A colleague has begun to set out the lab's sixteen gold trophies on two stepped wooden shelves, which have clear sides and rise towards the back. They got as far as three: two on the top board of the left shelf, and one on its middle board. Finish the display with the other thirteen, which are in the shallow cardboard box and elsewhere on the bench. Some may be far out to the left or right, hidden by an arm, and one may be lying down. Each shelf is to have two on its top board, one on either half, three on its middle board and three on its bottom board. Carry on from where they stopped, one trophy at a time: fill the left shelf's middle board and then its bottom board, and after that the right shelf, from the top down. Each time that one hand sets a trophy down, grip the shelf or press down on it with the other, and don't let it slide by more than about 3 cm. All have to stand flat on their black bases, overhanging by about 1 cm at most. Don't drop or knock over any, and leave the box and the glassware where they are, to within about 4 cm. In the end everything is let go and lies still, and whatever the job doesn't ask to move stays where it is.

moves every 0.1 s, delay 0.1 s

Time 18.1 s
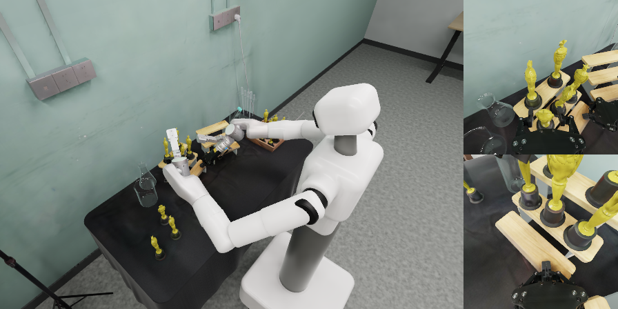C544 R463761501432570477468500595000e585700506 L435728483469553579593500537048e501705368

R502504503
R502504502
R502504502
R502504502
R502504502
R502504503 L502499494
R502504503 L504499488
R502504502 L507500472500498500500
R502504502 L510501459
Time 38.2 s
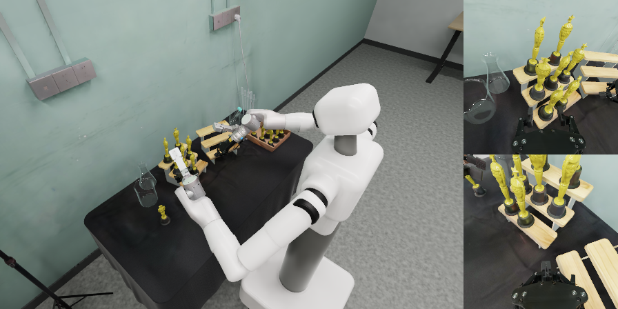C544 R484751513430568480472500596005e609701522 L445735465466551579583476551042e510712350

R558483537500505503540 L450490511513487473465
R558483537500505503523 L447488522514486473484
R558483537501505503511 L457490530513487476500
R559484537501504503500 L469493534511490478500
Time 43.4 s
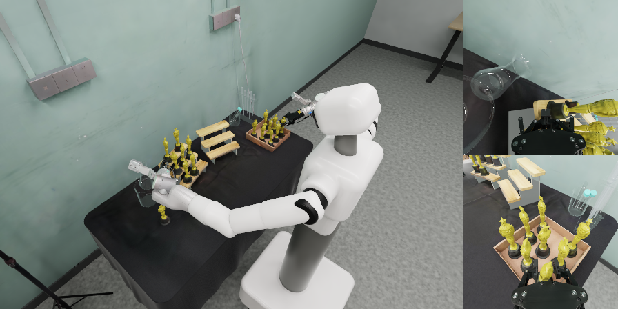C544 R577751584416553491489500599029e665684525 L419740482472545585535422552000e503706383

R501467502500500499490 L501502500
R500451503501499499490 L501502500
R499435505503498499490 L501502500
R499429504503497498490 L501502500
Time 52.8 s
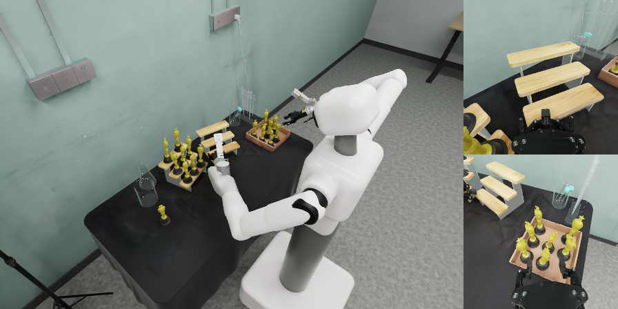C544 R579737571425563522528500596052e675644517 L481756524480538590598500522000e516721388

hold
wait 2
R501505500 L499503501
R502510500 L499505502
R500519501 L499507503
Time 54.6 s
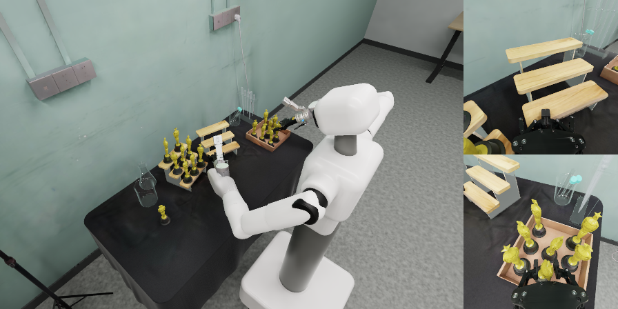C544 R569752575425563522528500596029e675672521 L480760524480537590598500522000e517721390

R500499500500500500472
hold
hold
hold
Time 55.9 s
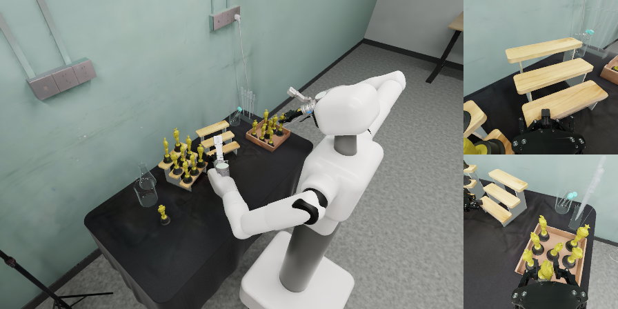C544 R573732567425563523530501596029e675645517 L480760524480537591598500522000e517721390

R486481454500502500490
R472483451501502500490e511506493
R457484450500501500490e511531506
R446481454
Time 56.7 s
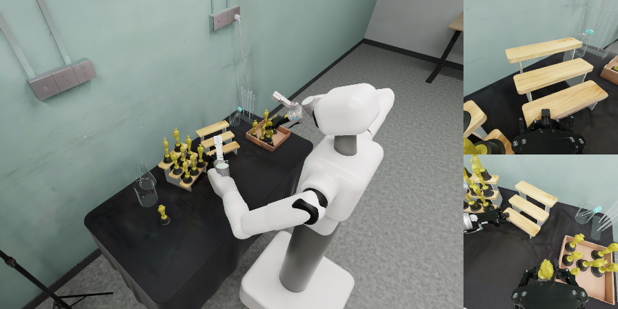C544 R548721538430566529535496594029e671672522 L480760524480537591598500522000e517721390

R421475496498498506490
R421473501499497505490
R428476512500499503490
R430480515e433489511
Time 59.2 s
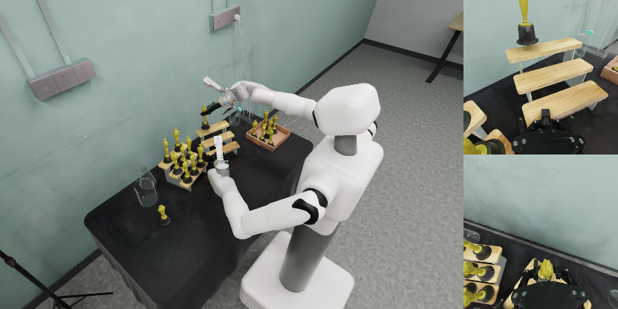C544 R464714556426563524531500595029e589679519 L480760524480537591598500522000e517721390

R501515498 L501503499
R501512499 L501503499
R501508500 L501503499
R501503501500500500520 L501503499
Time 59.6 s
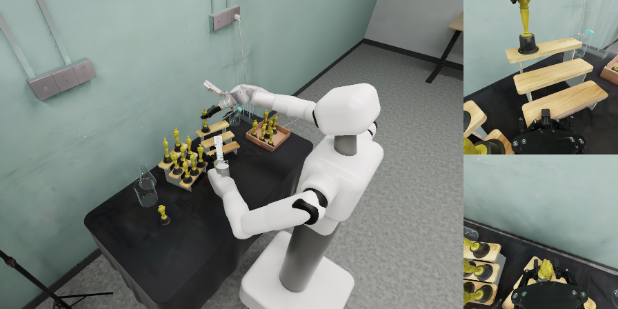C544 R464718555426563524531500595029e589681519 L480760524480537591598500522000e517721390

R501502501499500500520 L501503499
R502502500499500500517 L501503499
R502502501 L501503499
R501502501 L501503499
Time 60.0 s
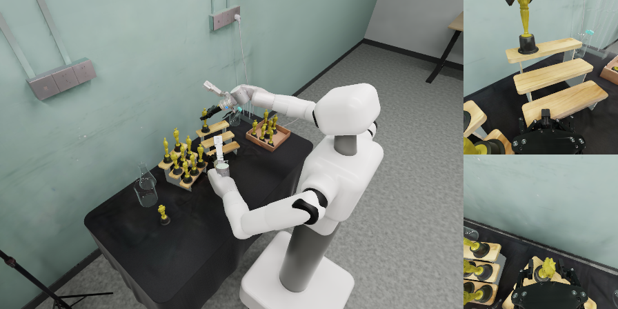C544 R464719555426563523531501595047e589682519 L480760524480537591598500522000e517721390

L501503499
L501503499
L501503499
L501503499
L501503499
R506499498 L501503499
R512499497 L501503499
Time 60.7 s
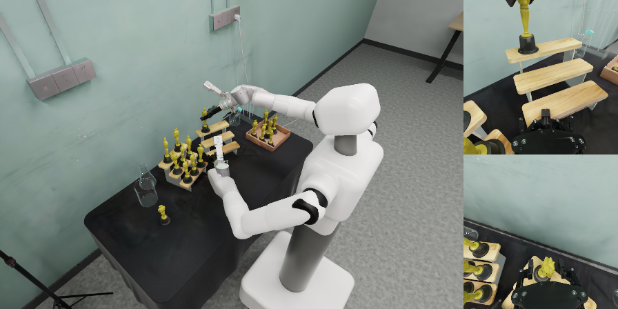C544 R465719555426563523531501595048e591682519 L480760524480537591598500522000e517721390

R529501499500498499500 L501503499
R542503500500496499500 L501503499
R556506510501496498500 L501503499
R563508516501495498500 L501503499
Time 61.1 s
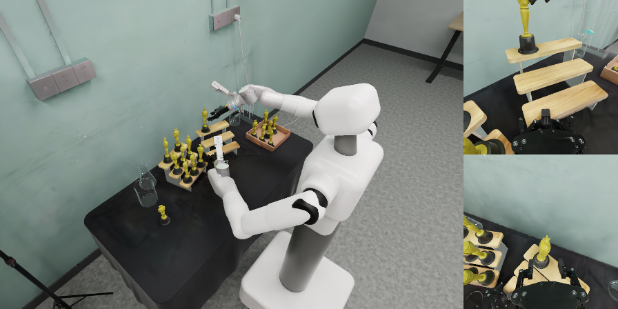C544 R477719554425563520526501596048e603685525 L480760524480537591598500522000e517721390

R566509521500494498500 L501503499
R566509525500494497500 L501503499
R566510527501495497500 L501503499
R565509528501495498500 L501503499
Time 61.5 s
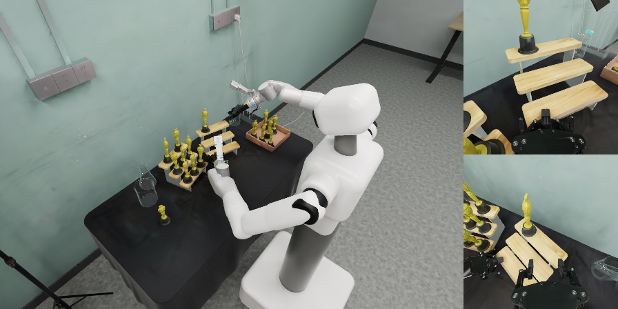C544 R501722561425565511516501599048e626684532 L480760524480537591598500522000e517721390

R565510528501494497500 L501503499
R565510530501495497500 L501503499
R563509529501495497500 L501503499
R564509530501495497500 L501503499
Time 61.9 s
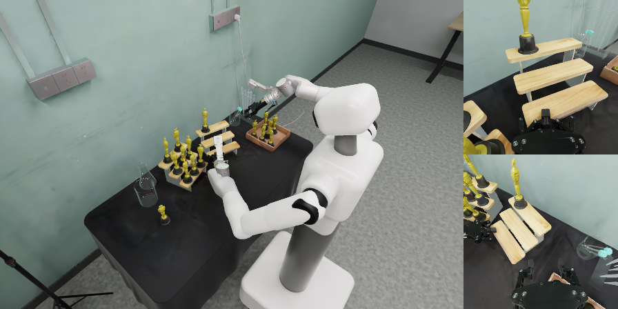C544 R526725571426567504506501600048e645679533 L480760524480537591598500522000e517721390

R564509530500495497500 L501503499
R563509531500495498500 L501503499
R562510530501495498500 L501502499
R562511529501495497500 L501501500
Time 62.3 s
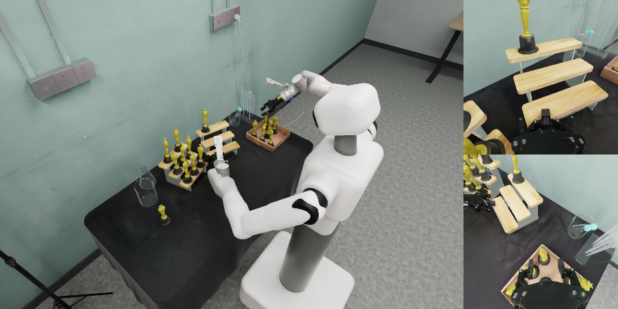C544 R550729581428569496495500600048e655675531 L480760524480537591598500522000e517721390

R556512525500496497500
R549512523500497498500
R538513518501497498500
R531513514501498498500
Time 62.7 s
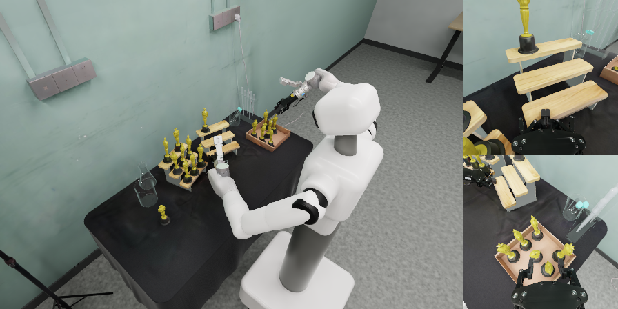C544 R571733591430571491487500599048e658675530 L480760524480537591598500522000e517721390

R517511507
R508510505499499499500
R502506501
R500503501
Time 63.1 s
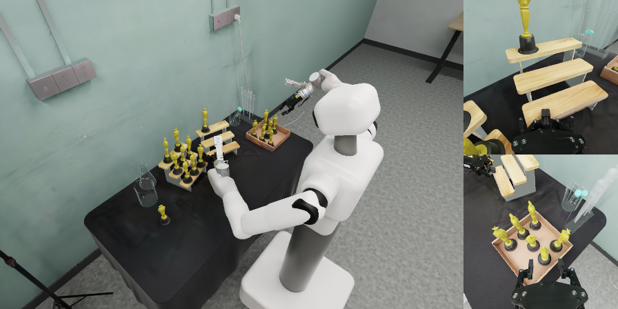C544 R577737594431572489485500599048e656676530 L480760524480537591598500522000e517721390

hold
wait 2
R501506500501501500505
R502510500501501500505
R502519498500502499500
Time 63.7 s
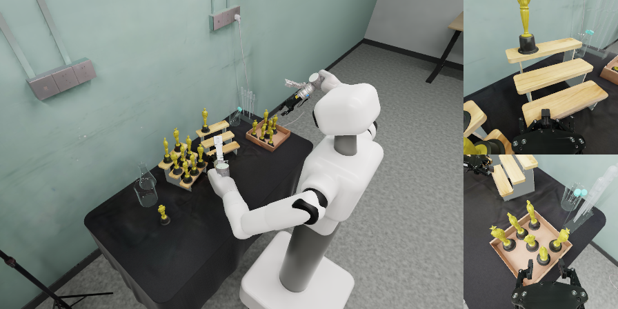C544 R577738594431572490485500599050e656676530 L480760524480537591598500522000e517721390

R500525498500503499500
R490525496 L500501500
R480522495499501500500 L500500500
R476518496
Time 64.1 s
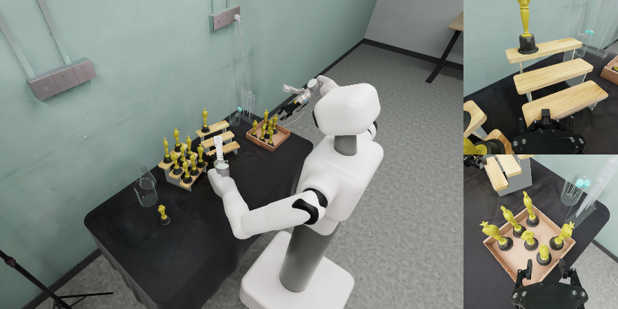C544 R575747594431572492488499599052e655678530 L480760524480537591598500522000e517721390

R479517497
R486512499500501500490
R491509499500501500490
R497504500500500499460
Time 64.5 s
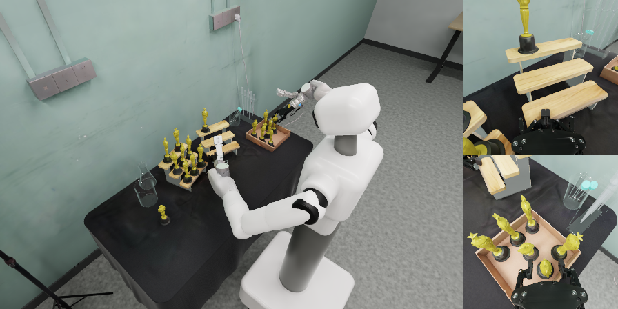C544 R567752593431572493489499599047e650681531 L480760524480537591598500522000e517721390

R499501500499500499460
R500499501500500500470
R500499501500500501472
R500499501500501500472
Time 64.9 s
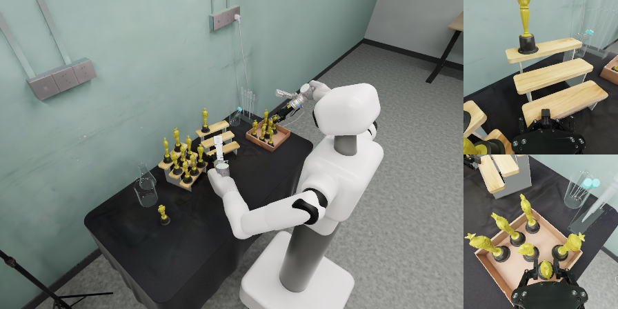C544 R567753593431572492489500599030e649682531 L480760524480537591598500522000e517721390

R500500501500501500472
hold
hold
hold
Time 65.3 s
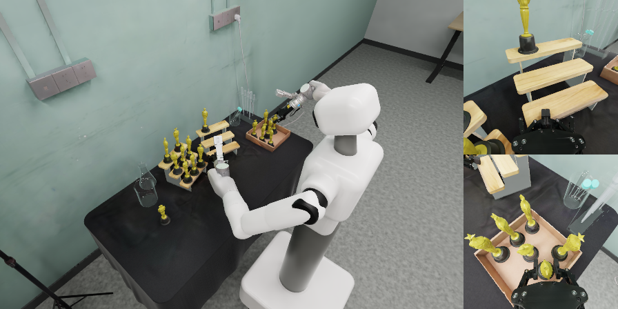C544 R567753593431572492489500599030e650682531 L480760524480537591598500522000e517721390

hold
R500493500
R500486500
R498468501
R497455502
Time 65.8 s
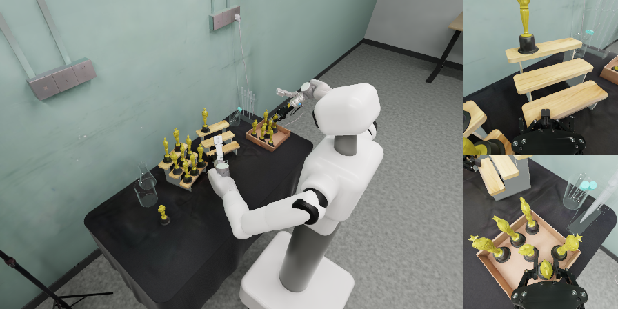C544 R567749592431572493490501599030e651680531 L480760524480537591598500522000e517721390

R494440505501501500490
R493432507501502499490
R482433505
R474440502502501501490
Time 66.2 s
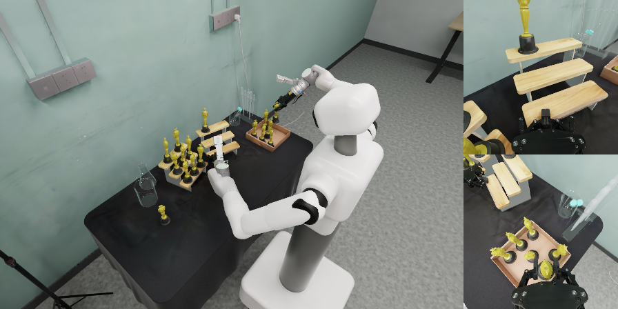C544 R566728594433574494492501600030e652674532 L480760524480537591598500522000e517721390

R458454493502501501490
R447462487501501501490
R439474480501501501490
R435481478501501502490
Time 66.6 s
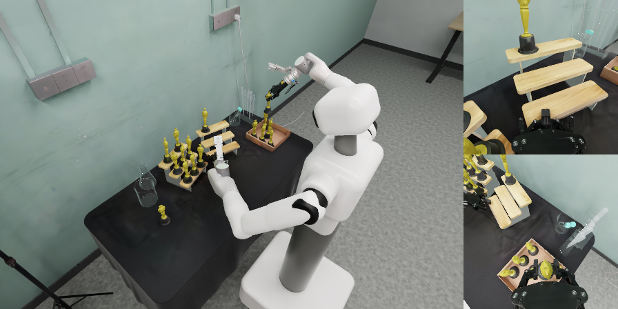C544 R550712592433574497496500600030e645670534 L480760524480537591598500522000e517721390

R433490474500501502490
R433494473
R434498471500500501490
R434500473499501502490
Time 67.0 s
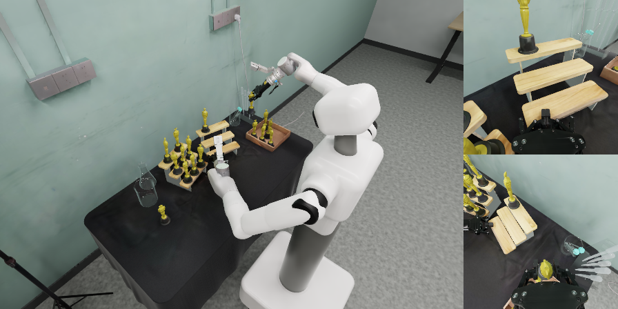C544 R525708582432573500500500600030e632671535 L480760524480537591598500522000e517721390

R434502473499502502490
R435505473
R440507472499501501490
R445506476
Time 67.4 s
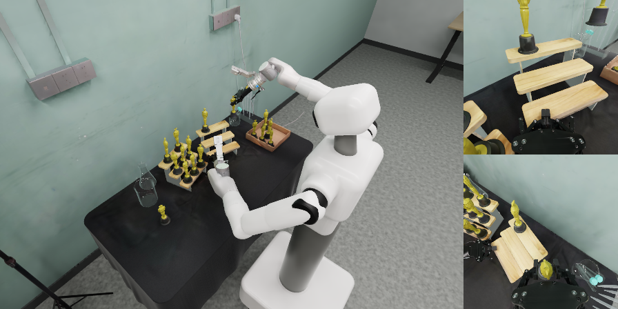C544 R500709573430571502503500600030e614673532 L480760524480537591598500522000e517721390

R457509480499500501490
R466509485500501501490
R480509491
R490510493
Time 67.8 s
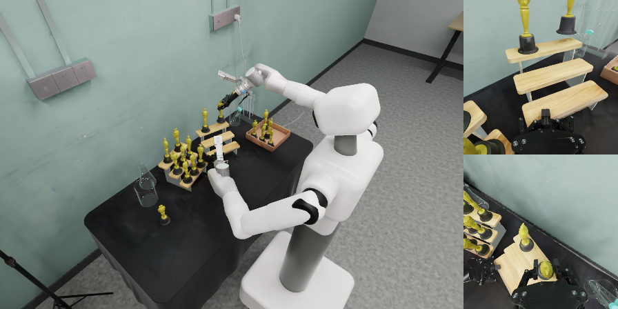C544 R484712566429570503505501600030e601674527 L480760524480537591598500522000e517721390

R497506498
R499502499
hold
hold
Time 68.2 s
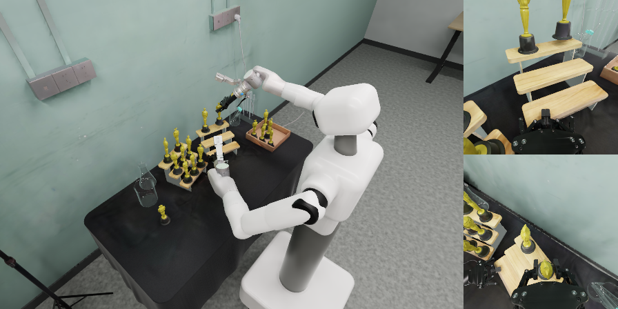C544 R483715565429571503505501600030e599675526 L480760524480537591598500522000e517721390

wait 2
R498504499 L501502499
R498508499 L501503499
R499511499 L501503499
R500512500 L501503499
R500509500 L501503499
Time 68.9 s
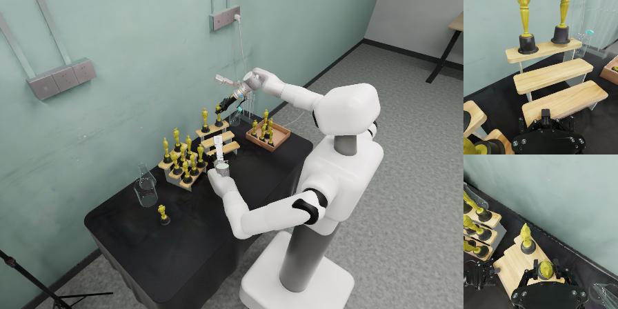C544 R482717565429570503505501600030e599676526 L480760524480537591598500522000e517721390

R500507500 L501503499
R500503500500500500520 L501503499
R500503499500500500520 L501503499
R501502499500500499517 L501503499
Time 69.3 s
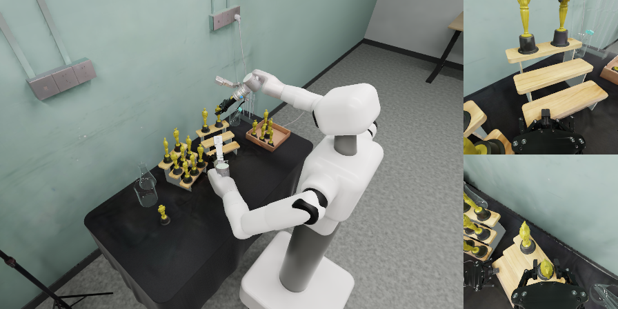C544 R482719565429570503505501600038e599677526 L480760524480537591598500522000e517721390

L501503499
L501503499
L501503499
L501503499
L501503499
L501503499
L501503499
L501503499
R507500499 L501503499
R514500498 L501503499
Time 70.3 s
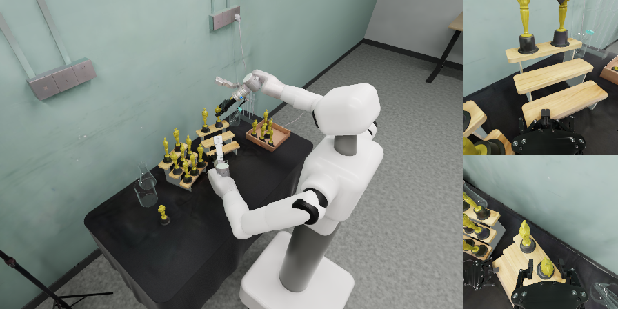C544 R483719564429571503505501600048e600677526 L480760524480537591598500522000e517721390

R533503502500501501500 L501503499
R548505504 L501503499
R564510510500502501500 L501503499
R570513513500503502500 L501503499
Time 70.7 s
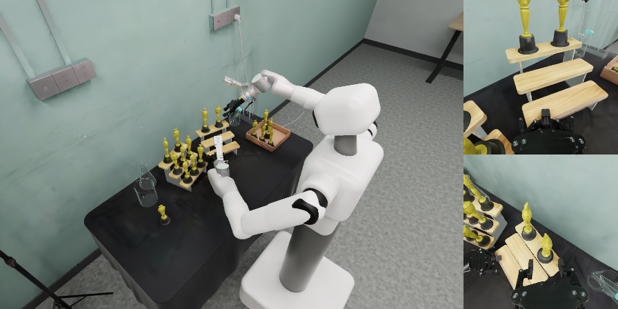C544 R496719564428569503505501600048e615681531 L480760524480537591598500522000e517721390

R574516516500504501500 L501503499
R574517516501504501500 L501503499
R573517516501503501500 L501503499
R574519516501503501500 L501503499
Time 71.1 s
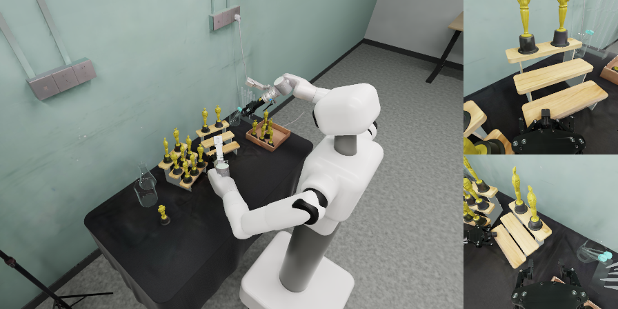C544 R523723570426567506508501600048e643683532 L480760524480537591598500522000e517721390

R573519516500504501500 L501501500
R574520515500504500500 L500500500
R568520515501503500500
R564520514501503500500
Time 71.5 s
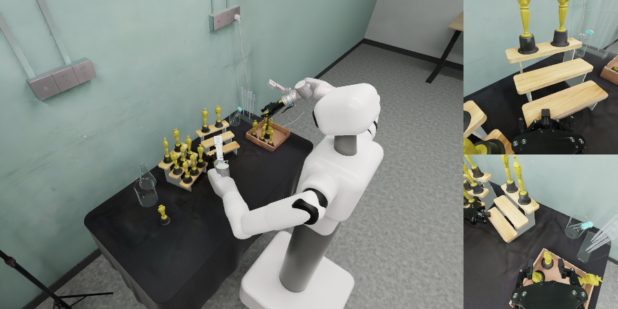C544 R549728576423563509512500599048e665676527 L480760524480537591598500522000e517721390

R551520510500503499500
R541519508500503499500
R523515505
R514513504
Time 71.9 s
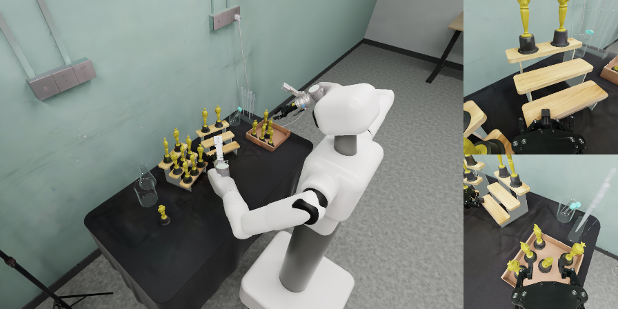C544 R567735580423562512514499599048e674669522 L480760524480537591598500522000e517721390

R505507502
R502503501
hold
hold
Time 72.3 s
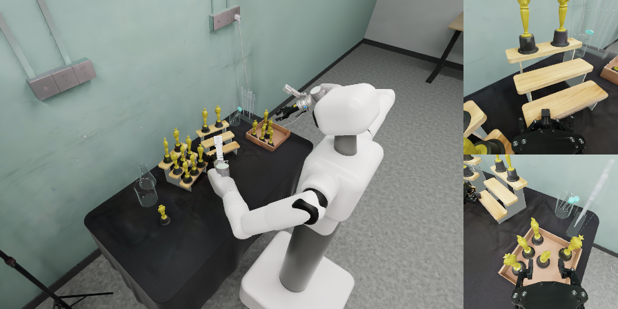C544 R569737581423563512515500599048e674668522 L480760524480537591598500522000e517721390

hold
R502506501
R504511500
R503520500
R502525501
R490525502
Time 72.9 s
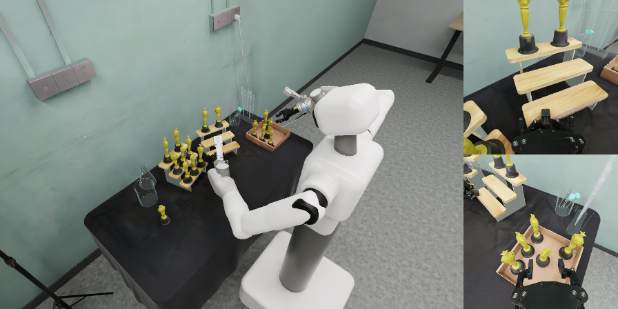C544 R569742581423563512515499599048e673670522 L480760524480537591598500522000e517721390

R480522505
R475517504
R476512505
R483508504500500501494
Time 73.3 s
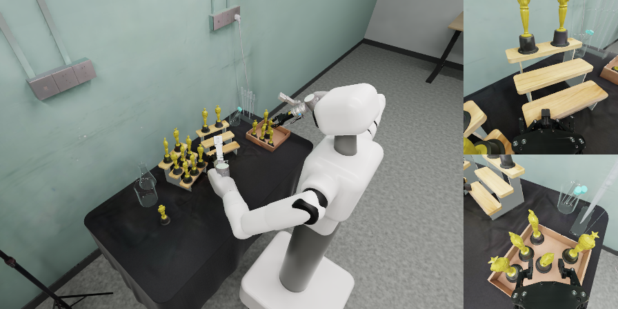C544 R563751582424563512515500599048e668677525 L480760524480537591598500522000e517721390

R490506503500500501494
R496502503500501500460
R498498502500500500460
R499497501500500500470
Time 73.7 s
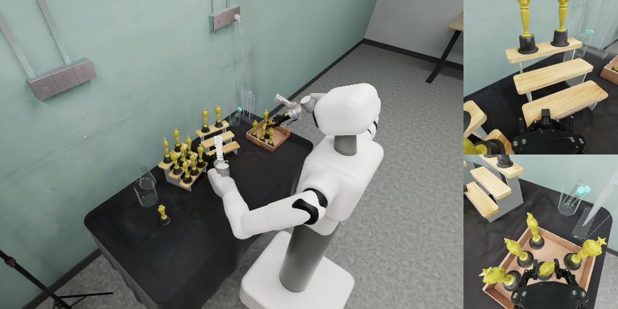C544 R559753582423563512515500599030e664680526 L480760524480537591598500522000e517721390

R500498501500500500473
R500498502500500500473
R500498501501500500473
R500499502
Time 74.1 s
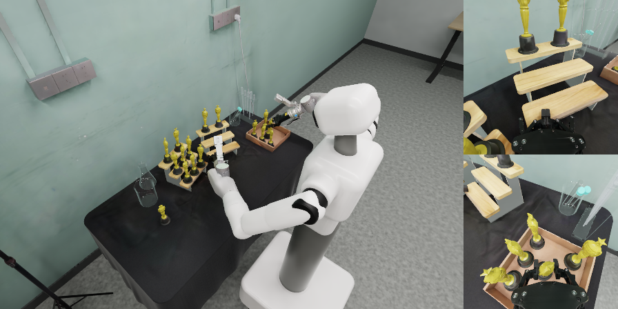C544 R559753582424563511515500599028e664680526 L480760524480537591598500522000e517721390

R500499501
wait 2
R498493501
R497487503
R487474510501501501490
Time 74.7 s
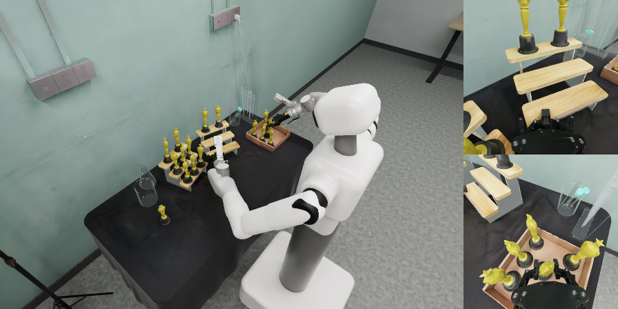C544 R559751583424564512515500599028e664680526 L480760524480537591598500522000e517721390

R479465517502502501490
R464456523503501502490
R455454525503501502490
R447454516502501503490
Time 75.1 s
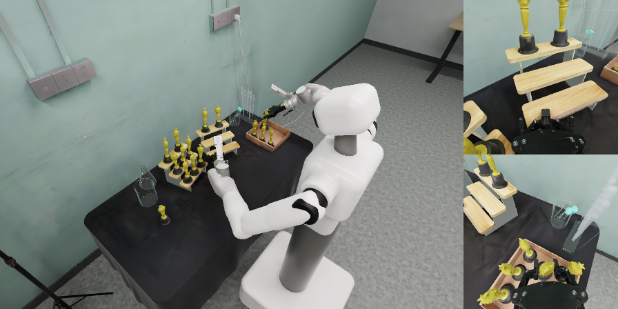C544 R550739590425564515517497598028e658681529 L480760524480537591598500522000e517721390

R444457505502500503490
R444463487501499503490
R445466474
R447472460
